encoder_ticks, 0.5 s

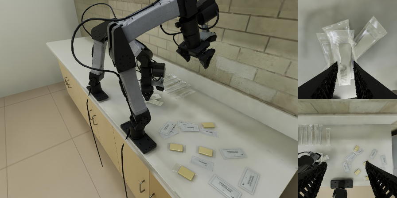R joints -14 78 99 -85 -6 -13, 273 -278 309, 45 0 -89, -1 -100 0, 94. L joints -50 106 67 -50 -1 -22, 207 -19 26, 1 0 -100, -49 -87 0, 37. Camera -274 -681 562, 50 66 -56, 80 -60 0
1885,2930,3172,1081,1978,1905,94,1475,3258,2813,1474,2041,1802,37

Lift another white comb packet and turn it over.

1885,2930,3172,1081,1978,1905,94,1480,3257,2843,1427,2034,1793,22
